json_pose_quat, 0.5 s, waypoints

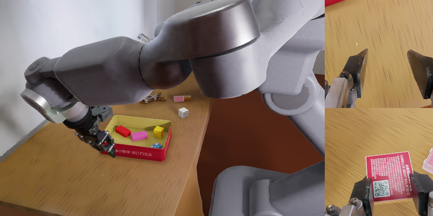R 579 -134 89, 49 41 -77, 64 -77 0, 37. L 436 342 137, -11 -41 -91, -97 26 0, 45. Camera 121 877 643, 24 -83 -51, -96 -28 0
{"right": {"position": [0.579, -0.134, 0.089], "rotation": [0.114, -0.884, -0.322, -0.318], "gripper": 0.037}, "left": {"position": [0.436, 0.342, 0.137], "rotation": [0.172, 0.594, -0.775, 0.133], "gripper": 0.045}}

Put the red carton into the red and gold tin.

{"right": {"position": [0.528, 0.057, 0.110], "rotation": [0.138, -0.858, -0.381, -0.315], "gripper": 0.032}}
